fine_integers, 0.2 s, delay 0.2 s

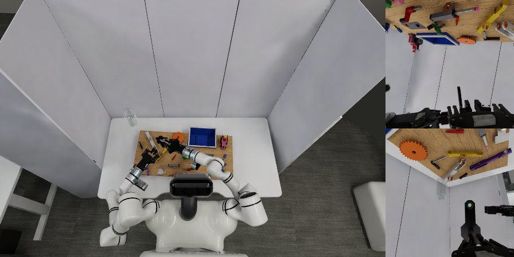R 385 134 362, 52 80 -30, -84 54 -2, 12. L 362 206 298, 83 -56 -3, 54 81 -22, 15. Camera -162 13 1510, 48 -2 -87, -1 -100 2
38491,13435,36207,-9360,16883,6617,1170,36172,20595,29750,2980,16056,-6349,1487

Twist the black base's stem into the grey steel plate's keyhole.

38566,10984,39454,-11627,17122,5133,0,37768,16615,27906,2325,16196,-7929,1439
